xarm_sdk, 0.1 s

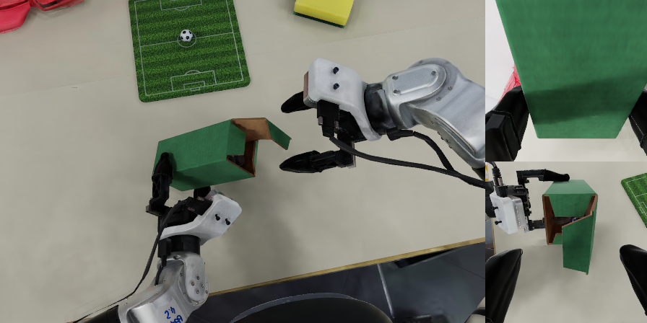R 306 -72 176, 15 79 -60, 96 -26 -10, 78. L 327 70 68, 97 -15 -17, -23 -57 -79, 64. Camera 103 28 672, 34 -7 -94, -20 -98 0
right.set_servo_cartesian([305.5, -72.1, 176.0, -170.1, -52.4, 67.0])
right.set_gripper_position(810)
left.set_servo_cartesian([327.2, 69.7, 67.6, -102.2, -36.3, -91.4])
left.set_gripper_position(665)

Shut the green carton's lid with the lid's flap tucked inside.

right.set_servo_cartesian([307.5, -45.3, 156.6, -169.0, -52.3, 67.8])
right.set_gripper_position(811)
left.set_servo_cartesian([327.2, 69.7, 67.6, -102.2, -36.4, -91.5])
left.set_gripper_position(237)
